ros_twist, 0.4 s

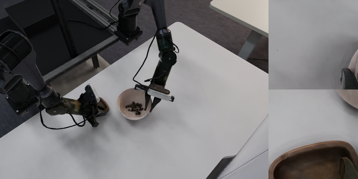R 251 -95 31, 26 65 -71, 95 -30 7, 18. L 390 42 63, 20 -61 -76, -85 -50 18, 14. Camera 653 -299 804, -41 40 -82, 70 71 0

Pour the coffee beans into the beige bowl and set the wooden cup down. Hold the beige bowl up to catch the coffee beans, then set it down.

right_twist: {linear: {x: -0.001, y: -0.001, z: -0.001}, angular: {x: 0.00, y: 0.01, z: 0.00}}
right_gripper: {position: 0.018}
left_twist: {linear: {x: 0.001, y: -0.001, z: 0.001}, angular: {x: 0.00, y: 0.00, z: 0.00}}
left_gripper: {position: 0.014}
